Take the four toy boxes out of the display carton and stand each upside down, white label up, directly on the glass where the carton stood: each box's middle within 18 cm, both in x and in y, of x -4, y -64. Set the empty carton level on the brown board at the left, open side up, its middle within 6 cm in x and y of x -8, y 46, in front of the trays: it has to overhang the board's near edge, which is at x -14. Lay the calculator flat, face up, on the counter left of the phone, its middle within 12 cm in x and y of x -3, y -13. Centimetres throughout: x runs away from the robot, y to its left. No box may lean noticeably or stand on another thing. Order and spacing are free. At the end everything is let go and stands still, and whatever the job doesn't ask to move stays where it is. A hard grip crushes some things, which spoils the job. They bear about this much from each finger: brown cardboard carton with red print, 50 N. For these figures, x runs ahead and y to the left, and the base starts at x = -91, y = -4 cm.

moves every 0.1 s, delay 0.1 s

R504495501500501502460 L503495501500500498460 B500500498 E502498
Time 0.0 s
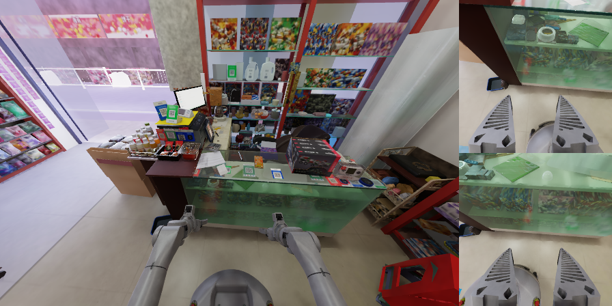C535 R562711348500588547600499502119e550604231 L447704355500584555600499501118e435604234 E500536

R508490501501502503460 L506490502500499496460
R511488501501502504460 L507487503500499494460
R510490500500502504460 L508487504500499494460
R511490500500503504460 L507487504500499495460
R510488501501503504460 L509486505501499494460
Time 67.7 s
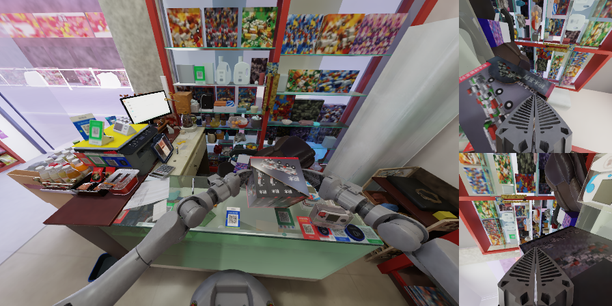C536 R592614371463517591502598483000e600595213 L528615368568515571500402521000e409597248 E500536

R488502485503497500500 L508498484504502499500
R487502486503497501500 L507499485503502499500
R487502487503497501500 L507499486503502500500
R487502488502497500500 L507499487503502500500
R487503489501497500500 L508499488503502500500
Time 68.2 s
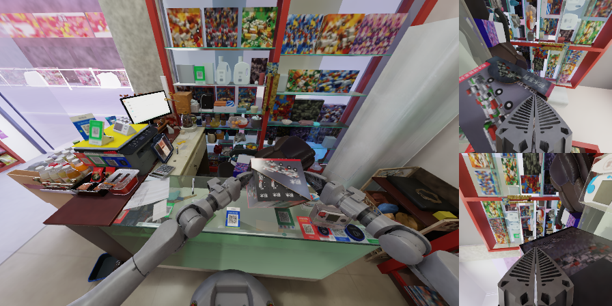C536 R592613367464511593502599489000e596596210 L528615364568511572500401515000e408597244 E500536

R487503489501496500500 L507499488502502500500
R487503489501496500500 L507500489502502500500
R487503489501496500500 L507500489502502500500
R487503490501497500500 L507499490502502500500
R486503490501497500500 L506500490
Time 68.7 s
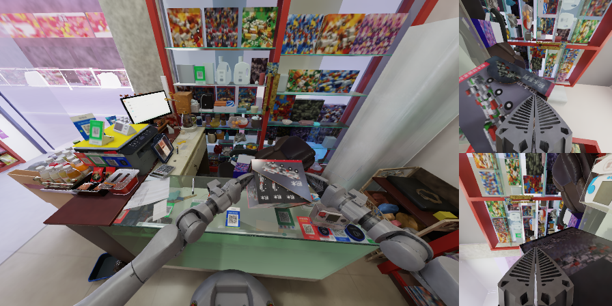C536 R593613365464508593502600492000e595595209 L529614361569508572500401511000e408597242 E500536

R486503490501496500500 L506500490502502500500e504503492
R487503491501496500500 L506500491e504503493
R487503491500496500500 L507499491
R487503491500497500500 L507499491501502500500
R487503491500497500500 L507499491
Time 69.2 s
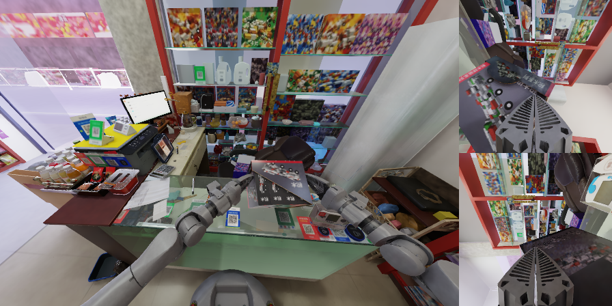C536 R592613364464505593502600495000e594596208 L529615360568507573500400509000e408597240 E500536

R487503492501497500500 L507499491502502500500
R487503492501496500500 L507499491502502500500
R487503492500496501500 L507499491
R487503492500497500500 L507500491
R487503492500497500500 L507500491502502500500
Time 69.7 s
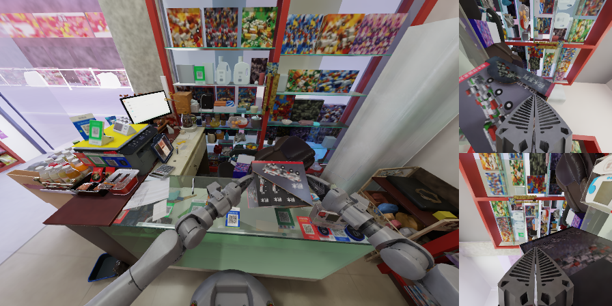C536 R592613362464503593502600497000e593596207 L529615359568505573500400507000e408597239 E500536

R487503492500497500500 L507499491502502500500
R487503493500496500500 L507499491
R487503493500496500500 L507500492
R487503494499497500500 L507500493
R487503495499497500500 L507500493 B500500507
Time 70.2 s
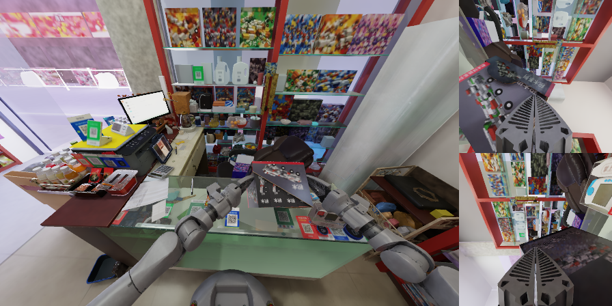C536 R593613361464502593501600498000e592596206 L529614358569504573500400505000e408597239 E500536

R487503495499497500500 L507500493 B500500510
R488503495499497500500 L507500493 B500500513
R488502495499497500500 L507500493 B500500517
R488502495500497500500 L507501493 B500500520
R488502495500497500500 L507501493 B500500523
